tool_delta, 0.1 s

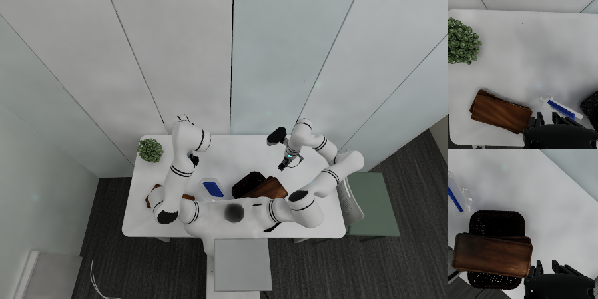R 270 1033 442, 0 100 0, 74 0 67, 19. L -180 1046 457, 0 100 -9, 100 0 2, 18. Camera 1305, -1 89 46, 100 2 0

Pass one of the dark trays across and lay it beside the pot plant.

R503492508500502488499 L500500500500500500500
